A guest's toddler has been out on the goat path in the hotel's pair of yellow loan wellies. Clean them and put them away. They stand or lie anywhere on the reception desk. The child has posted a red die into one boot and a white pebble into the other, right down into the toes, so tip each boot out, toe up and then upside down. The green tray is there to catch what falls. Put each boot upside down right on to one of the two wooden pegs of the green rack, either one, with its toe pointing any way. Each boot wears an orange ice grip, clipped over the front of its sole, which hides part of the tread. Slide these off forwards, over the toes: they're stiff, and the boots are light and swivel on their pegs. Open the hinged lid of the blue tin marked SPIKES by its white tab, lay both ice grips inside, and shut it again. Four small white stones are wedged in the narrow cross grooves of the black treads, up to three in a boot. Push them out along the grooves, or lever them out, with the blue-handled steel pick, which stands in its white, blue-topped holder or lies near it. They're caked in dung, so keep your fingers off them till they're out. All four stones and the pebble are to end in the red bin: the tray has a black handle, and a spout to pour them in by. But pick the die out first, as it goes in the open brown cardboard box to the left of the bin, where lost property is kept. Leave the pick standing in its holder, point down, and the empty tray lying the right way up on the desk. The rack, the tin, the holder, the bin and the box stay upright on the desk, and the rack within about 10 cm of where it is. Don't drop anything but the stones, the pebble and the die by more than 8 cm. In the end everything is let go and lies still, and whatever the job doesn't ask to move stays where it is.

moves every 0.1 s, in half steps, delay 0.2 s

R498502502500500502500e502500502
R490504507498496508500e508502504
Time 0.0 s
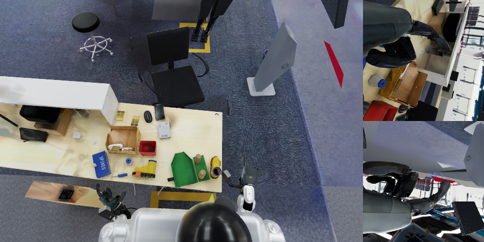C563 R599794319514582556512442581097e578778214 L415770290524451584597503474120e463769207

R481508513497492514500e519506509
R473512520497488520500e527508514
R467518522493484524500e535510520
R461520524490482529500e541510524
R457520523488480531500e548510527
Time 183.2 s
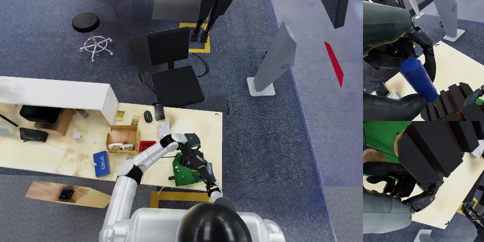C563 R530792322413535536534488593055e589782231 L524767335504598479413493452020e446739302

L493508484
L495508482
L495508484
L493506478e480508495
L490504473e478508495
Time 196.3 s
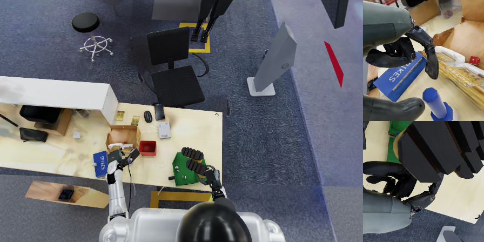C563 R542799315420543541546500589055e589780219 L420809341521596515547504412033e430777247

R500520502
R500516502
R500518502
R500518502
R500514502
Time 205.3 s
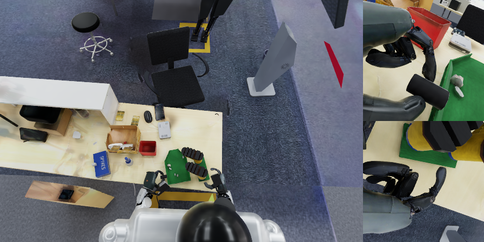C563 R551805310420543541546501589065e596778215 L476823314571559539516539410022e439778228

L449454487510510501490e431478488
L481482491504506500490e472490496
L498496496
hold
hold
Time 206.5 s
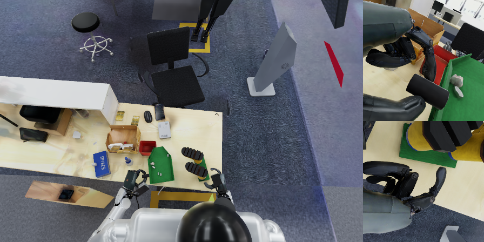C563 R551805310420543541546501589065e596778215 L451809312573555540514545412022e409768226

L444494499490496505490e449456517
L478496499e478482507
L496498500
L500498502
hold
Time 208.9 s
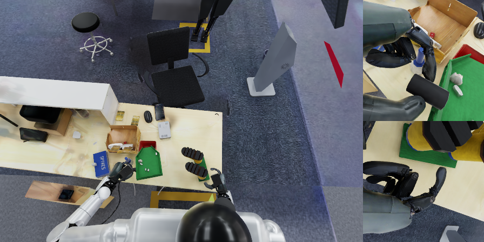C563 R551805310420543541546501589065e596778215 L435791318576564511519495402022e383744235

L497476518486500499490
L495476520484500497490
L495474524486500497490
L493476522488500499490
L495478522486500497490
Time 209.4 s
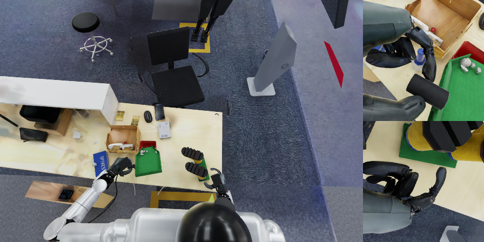C563 R551805310420543541546501589065e596778215 L435785322578562501517479404022e381741240

L493480522484498497490
L493478524484498497490
L495480522486500497490
L495482524488500497490
L497484524486500497490
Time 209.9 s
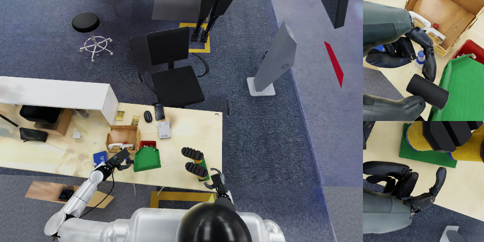C563 R551805310420543541546501589065e596778215 L434780327580560492517465408022e381740246

L496482526484500497490e500486538
L497482524486500497490e498480536
L493486518492500500490
L497492514494500498490
L499496510494500498490
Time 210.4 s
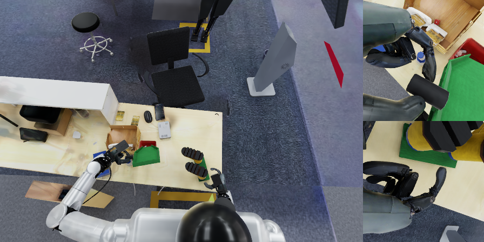C563 R551805310420543541546501589065e596778215 L433776332581556484516452414022e381738253

L500496508496500498490e495482516
L498496508496500498490e493476516
L495496510496500500490
L496494508496500500490
L500496508496500498490
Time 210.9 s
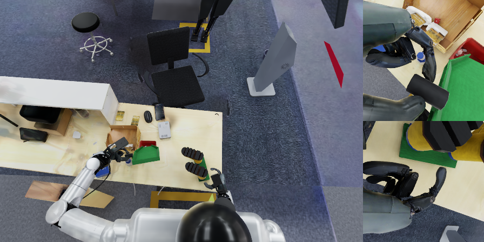C563 R551805310420543541546501589065e596778215 L432775334582554481515447416022e381735257

L500496508496500498490e497482514
L500496508494500498490e497478516
L494494508
L496494508496500500490
L498498506494500498490
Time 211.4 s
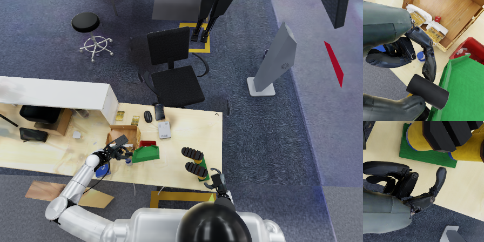C563 R551805310420543541546501589065e596778215 L432774336582552479515444419022e381733260

L500498506
Le496484508
Le496482506
L496498502
hold
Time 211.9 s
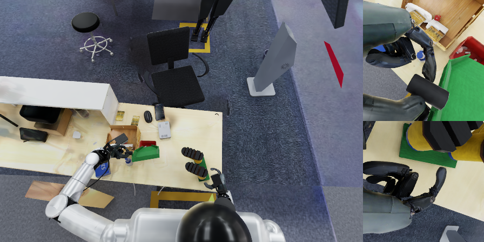C563 R551805310420543541546501589065e596778215 L432774337583551477514441420022e381732262

hold
hold
hold
hold
hold
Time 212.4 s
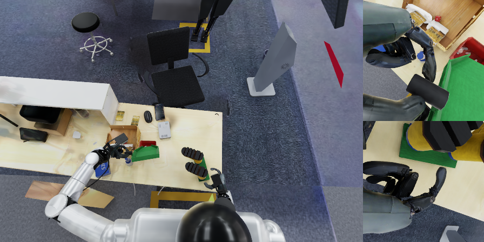C563 R551805310420543541546501589065e596778215 L432774337583551477514441420022e381731262

hold
hold
L504500500e500502500
L516504499506504500490e504510500
L534508494512512499490e508520500
L549512489516516497490e514532499
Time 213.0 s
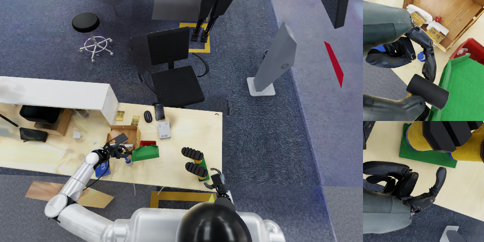C563 R551805310420543541546501589066e596778215 L432774337583552478514442420022e381732262

L561514484520520495490e518542497
L569516478522522493490e522550493
L572514472525524490490e525556484
L572512466529522488490e529560476
L570510462531520486490e532564468
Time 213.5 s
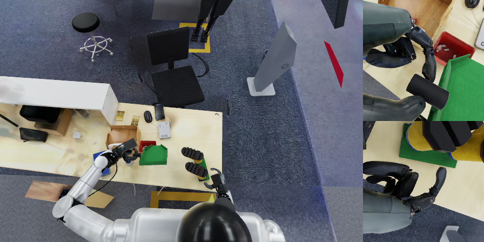C563 R551805310420543541546501589066e596778215 L446776334580554474499459409022e385741261

L562508458531518488490e536564460
L551508455531514488490e537562450
L541506453531508490490e539558440
L529508452530504492490e540554434
L515510453526502496490e542546429
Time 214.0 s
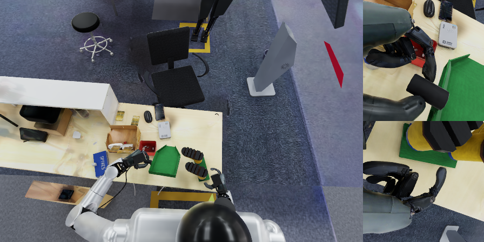C563 R551805310420543541546501589066e596778215 L461778325581555479481490402022e394756251

L503514454522500501490e542538427
L497516456520496501490e540530428
L490518459516494505490e536522428
L486520459512494507490e534514434
L484518463510494507490e529508440
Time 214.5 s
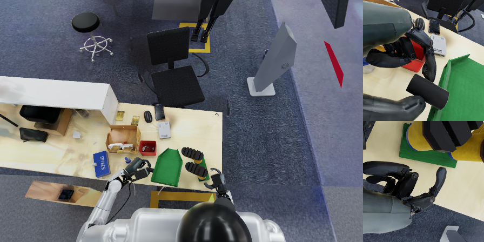C563 R551805310420543541546501589066e596778215 L462781314580559492480513403022e403766234

L484518469506494508490e525504450
L487514477502496506490e518502465
L491508484e511500479
L498502492e505500490
hold
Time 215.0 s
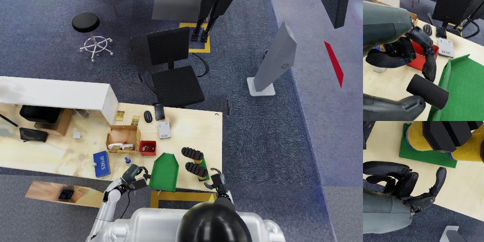C563 R551805310420543541546501589066e596778215 L459785307576565499483519403022e409768222

hold
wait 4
L500504504502498500490e502502502
L501518516502494496490e506506508
L504538528501488490490e511510515
L504554538501484488490e517514521
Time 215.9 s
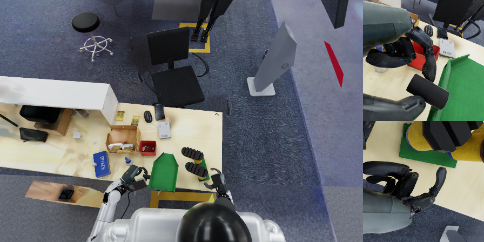C563 R551805310420543541546501589066e596778215 L458786307576564501485520403022e411768222

L508568542501482490490e522518529
L512578539504482492490e526518533
L516584533506484496490e526518535
L518588525506484500490e528516536
L519584515506488506490e526514535
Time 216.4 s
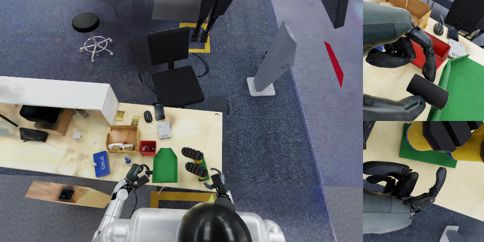C563 R551805310420543541546501589066e596778215 L460803316580558516502523403022e415772227

L518574507506492508490e524512533
L516560503506496508490e522510529
L514544499506498508490e517506523
L510524501504500506490e509504514
L506508502e504502508
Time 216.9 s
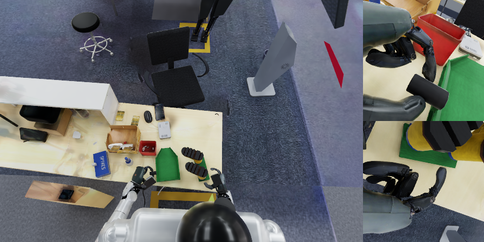C563 R551805310420543541546501589066e596778215 L463822319575560527510530405022e421775235

hold
hold
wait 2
L500508502502500498490e504502508
L496526502502502494490e513504523
L496536500501504490490e520506535
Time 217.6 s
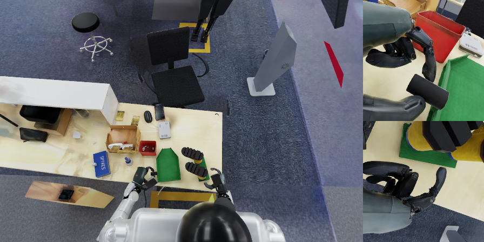C563 R551805310420543541546501589066e596778215 L464824319574561527509532406022e423776237

L496526502502502492490e518504531
L498512504e509502516
hold
hold
hold
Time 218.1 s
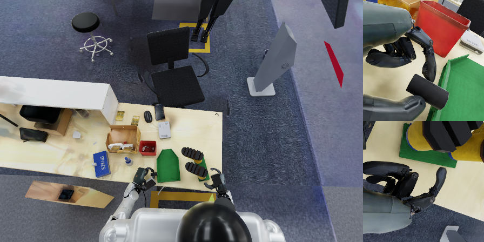C563 R551805310420543541546501589066e596778215 L463829319578556527509533406022e426776242

hold
L498500498500500500534
L498500498500500500534
L500500500500500500521
L500500500500500500507
L500500498500500500505
hold
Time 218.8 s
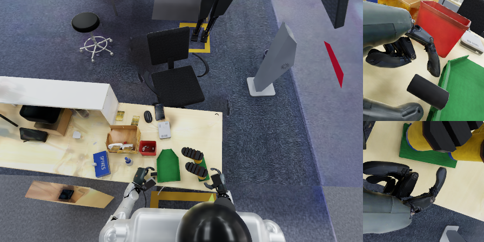C563 R551805310420543541546501589066e596778215 L463829319578556527509533406042e425776242

L490490499e487498489
L468466494e462490470
L455448487e441482457
L467456484e450482463
L487480489e477490481
L500498494
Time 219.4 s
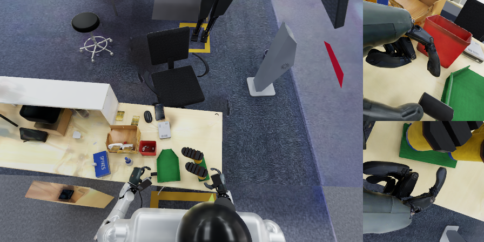C563 R551805310420543541546501589066e596778215 L457822318578556527509533406042e419774237

hold
hold
hold
hold
hold
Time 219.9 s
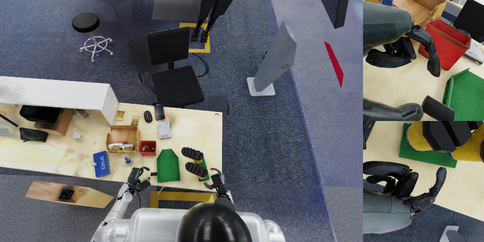C563 R551805310420543541546501589066e596778215 L456820317578556527509533406042e416773235

hold
hold
hold
hold
hold
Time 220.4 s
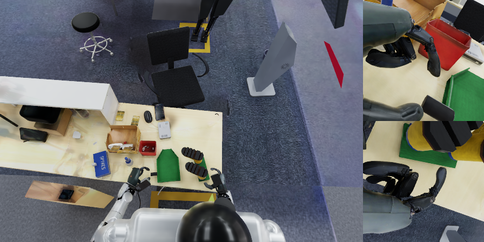C563 R551805310420543541546501589066e596778215 L456820317578556527509533406042e416773235

hold
hold
hold
hold
hold
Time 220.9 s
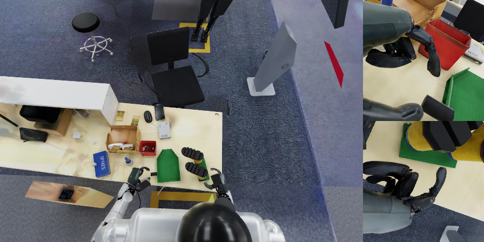C563 R551805310420543541546501589066e596778215 L457820317578556527509533406042e417773235

done
